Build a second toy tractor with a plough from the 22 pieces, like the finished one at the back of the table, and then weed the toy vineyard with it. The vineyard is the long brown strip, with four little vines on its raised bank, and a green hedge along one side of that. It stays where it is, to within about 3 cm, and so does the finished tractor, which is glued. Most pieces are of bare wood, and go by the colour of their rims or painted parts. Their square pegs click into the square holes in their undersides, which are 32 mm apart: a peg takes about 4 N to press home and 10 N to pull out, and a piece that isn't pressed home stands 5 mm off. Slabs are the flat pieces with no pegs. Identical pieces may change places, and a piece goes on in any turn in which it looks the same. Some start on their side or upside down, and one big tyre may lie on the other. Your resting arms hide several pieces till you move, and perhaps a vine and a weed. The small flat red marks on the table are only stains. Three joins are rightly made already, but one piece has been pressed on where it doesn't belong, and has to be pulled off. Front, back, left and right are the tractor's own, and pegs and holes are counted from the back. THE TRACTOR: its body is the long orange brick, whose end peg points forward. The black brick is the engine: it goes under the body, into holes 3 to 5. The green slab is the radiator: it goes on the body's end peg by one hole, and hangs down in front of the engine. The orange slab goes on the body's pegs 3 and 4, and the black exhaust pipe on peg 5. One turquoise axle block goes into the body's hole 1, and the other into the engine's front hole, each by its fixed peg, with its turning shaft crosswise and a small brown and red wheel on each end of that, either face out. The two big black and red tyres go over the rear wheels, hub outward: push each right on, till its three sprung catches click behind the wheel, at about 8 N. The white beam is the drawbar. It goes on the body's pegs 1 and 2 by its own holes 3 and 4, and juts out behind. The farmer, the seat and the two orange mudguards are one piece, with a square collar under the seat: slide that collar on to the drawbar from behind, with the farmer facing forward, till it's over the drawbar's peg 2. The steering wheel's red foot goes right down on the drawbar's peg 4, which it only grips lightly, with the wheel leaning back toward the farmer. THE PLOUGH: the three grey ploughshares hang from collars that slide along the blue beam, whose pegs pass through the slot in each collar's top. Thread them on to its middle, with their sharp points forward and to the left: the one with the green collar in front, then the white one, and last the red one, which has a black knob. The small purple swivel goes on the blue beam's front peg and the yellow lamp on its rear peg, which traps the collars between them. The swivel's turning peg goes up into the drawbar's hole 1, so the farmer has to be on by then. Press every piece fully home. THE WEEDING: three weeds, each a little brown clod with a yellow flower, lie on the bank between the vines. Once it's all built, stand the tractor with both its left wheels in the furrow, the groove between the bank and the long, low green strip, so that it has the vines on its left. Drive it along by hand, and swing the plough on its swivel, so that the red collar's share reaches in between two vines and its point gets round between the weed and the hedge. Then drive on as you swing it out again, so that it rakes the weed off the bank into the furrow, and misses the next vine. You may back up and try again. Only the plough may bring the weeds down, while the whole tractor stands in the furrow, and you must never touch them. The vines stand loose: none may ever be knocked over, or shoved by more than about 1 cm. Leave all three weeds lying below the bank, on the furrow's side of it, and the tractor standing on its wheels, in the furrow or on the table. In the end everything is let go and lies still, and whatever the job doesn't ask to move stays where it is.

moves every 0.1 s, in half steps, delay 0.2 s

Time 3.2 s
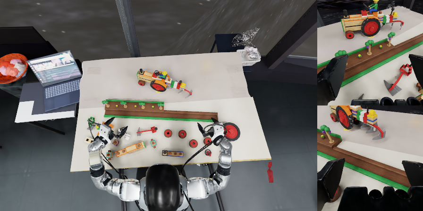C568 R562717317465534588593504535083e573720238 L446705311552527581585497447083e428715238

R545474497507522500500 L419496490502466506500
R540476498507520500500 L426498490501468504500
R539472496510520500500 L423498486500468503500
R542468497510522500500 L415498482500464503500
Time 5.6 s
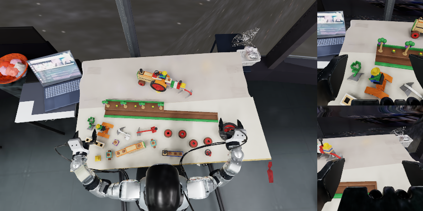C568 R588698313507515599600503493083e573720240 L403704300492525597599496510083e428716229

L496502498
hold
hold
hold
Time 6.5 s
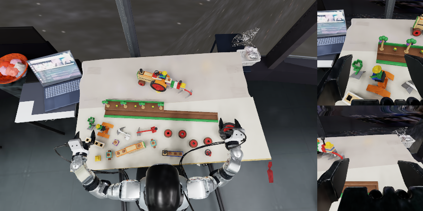C568 R585699314502515599600501497063e573720240 L403706299493528596600498508064e428716227

R435528513499464481500 L533522488491528504500
R434528508497462482500 L531520488491528504500
R436528500497462482500 L527522486491526501500
R436528497496464481500 L525520487491526501500
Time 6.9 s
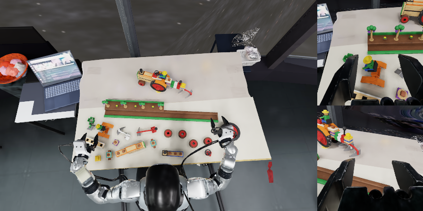C568 R572704317481517597597490521054e573720237 L409711296507534594600501492054e428715222

R439530490495464484500 L524518485491526501500
R439532487495462484500 L524518485491526501500
R443534480494462485500 L521518485491526501500
R444534477492462486500 L520518483491526501500
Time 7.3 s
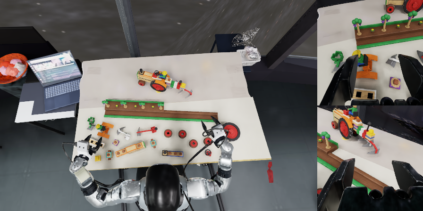C568 R559708316460522589588481544054e574719235 L414714294522540589597502475054e427712220

R447538472491464487500 L518518480490526503500
R450540469491464487500 L518518480490526503500
R454544464489464488500 L516518478490526503500
R456544460489462491500 L515518477491526501500
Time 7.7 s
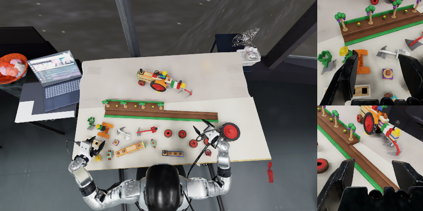C568 R548714312442530576572477565054e575718234 L418718291535546581591502459054e426710218

R460548455487462492500 L513518473490528503500
R464550450487462492500 L512518472488528504500e492468489
R470554445485464493500 L509520469488528504500e489462488
R475556442485466496500 L512516469491530501500
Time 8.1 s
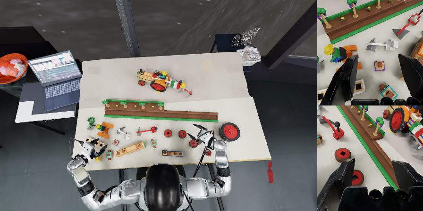C568 R539722304427538557553478582054e576717233 L422721287547553571583501444054e425708217

R486540461489478498500 L509506481497520500500
R491540460490478500500 L503504480497518502500
R491548450487476502500 L502508476494520505500e493470497
R492548451487478502500 L500510476494520505500e492466496
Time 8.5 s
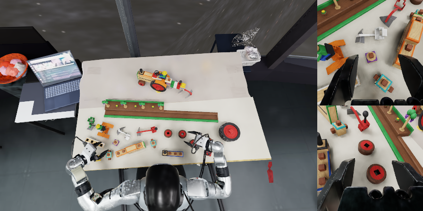C568 R534730295419544539535484592054e576717231 L424724282556559558572499431054e424702216

R490546448488480504500 L504506478496518501500
R491546447489482505500 L503502483500516500500
R491546447489482505500 L501502484498514501500
R495534462492486503500e505492489 L498502487498510501500e496474501
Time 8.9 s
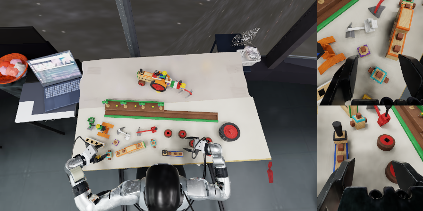C568 R532738286414545523522492597054e575718229 L425727277561564547562498422054e423698216

R494528467494490505500e509488491 L496500491500506500500e494470499
R493522470493492507500 L499496496503504498500
R491516474494494509500 L498492501505502496500
R495514479496496505500 L497494500
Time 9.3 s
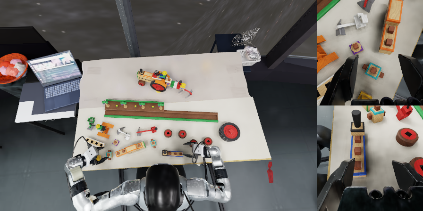C568 R530744279411545513513497599054e575718227 L426728274563567539555497416054e422694216

R496512481496496505500 L496496498502500499500e498476501
R497512482e508490497 L496496498e498472501
R498512484497496502500e510486500 L496494501505500496500
R495510484495498504500 L496490505506498495500
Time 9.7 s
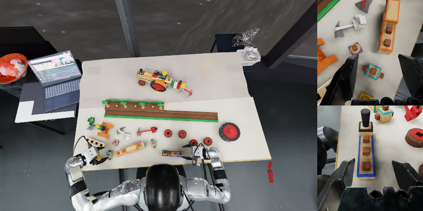C568 R529747276410542509509499600054e575718226 L426728273564568536552497415054e422693217

R495508486496498505500 L497492502
R500506493 L497494502e498486501
R499504496 L495494504e498486501
L494492505506496498500
